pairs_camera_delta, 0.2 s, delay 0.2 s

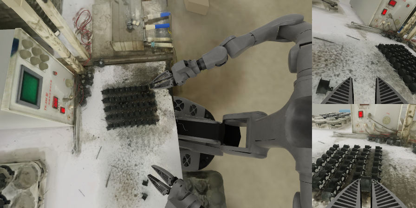R -9 -96 868, -87 35 36, -27 -93 24, 18. L -15 308 760, -72 -38 58, 33 -92 -19, 42. Camera 885, 0 -24 -97

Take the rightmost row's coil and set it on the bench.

R: position x=+10 y=+78 z=-42 rotation rx=-6.2 ry=-13.6 rz=-11.0 grip=-14 | L: position x=+9 y=-65 z=+0 rotation rx=+19.8 ry=+15.5 rz=+5.4 grip=+1
